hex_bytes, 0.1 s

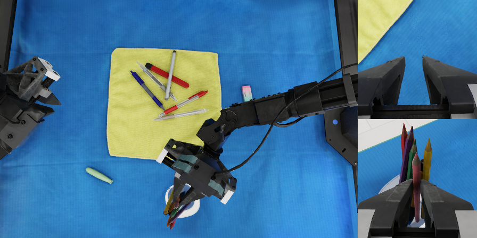R 11 651 -17, -46 57 -68, -85 -7 53, 6. L -247 624 166, 37 93 -1, -69 27 -67, 17. Camera 791, 1 98 22, 100 -2 0

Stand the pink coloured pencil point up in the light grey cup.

8067FE7FC8027FE80AB6A800800800800800800BE8
